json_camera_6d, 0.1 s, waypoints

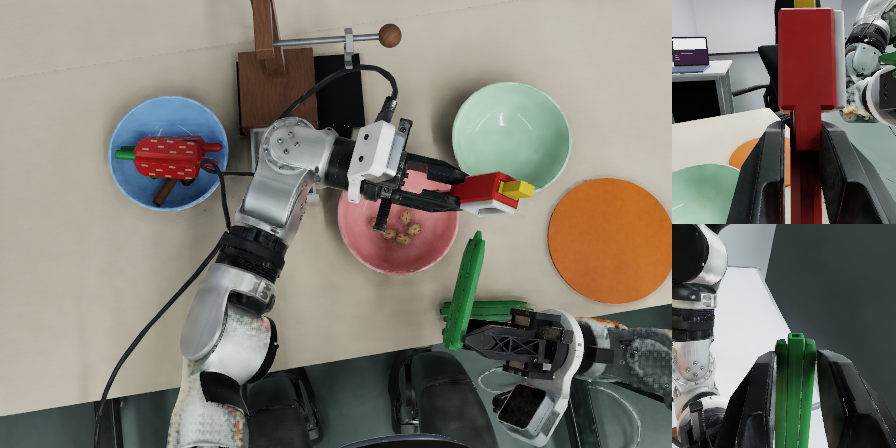R 110 94 613, -89 -16 -43, 44 0 -90, 22. L 121 -27 664, 96 24 -14, -27 95 -18, 15. Camera 816, 0 -19 -98
{"right": {"position": [0.110, 0.094, 0.613], "rotation": [-0.144, 0.987, -0.072, 0.439, -0.001, -0.898], "gripper": 0.022}, "left": {"position": [0.121, -0.027, 0.664], "rotation": [-0.092, -0.214, -0.973, -0.269, 0.946, -0.182], "gripper": 0.015}}

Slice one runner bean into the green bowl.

{"right": {"position": [0.112, 0.094, 0.615], "rotation": [-0.151, 0.983, -0.101, 0.446, -0.023, -0.895], "gripper": 0.017}, "left": {"position": [0.122, -0.026, 0.663], "rotation": [-0.099, -0.215, -0.972, -0.277, 0.944, -0.180], "gripper": 0.000}}
